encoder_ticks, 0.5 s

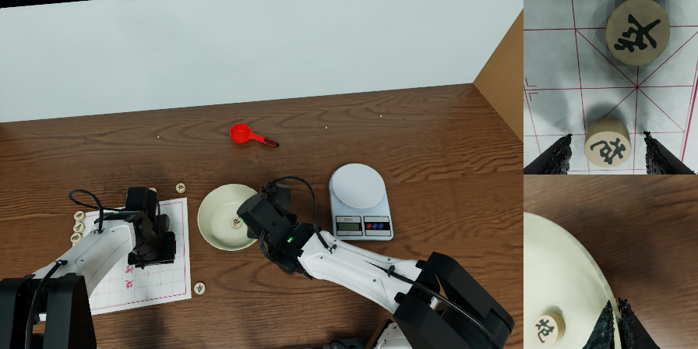R joints 44 90 47 -10 22 48, 321 -39 98, 66 10 -74, -13 -96 -25, 6. L joints -5 94 48 -41 0 -5, 266 229 25, 5 0 -100, 1 -100 0, 38. Camera 23 -15 813, 50 -3 -87, -10 -99 -2
2551,3073,2582,1934,2298,2594,6,1996,3121,2598,1585,2053,1995,38

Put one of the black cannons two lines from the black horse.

2551,3073,2582,1934,2298,2594,0,1996,3140,2597,1588,2054,1995,37
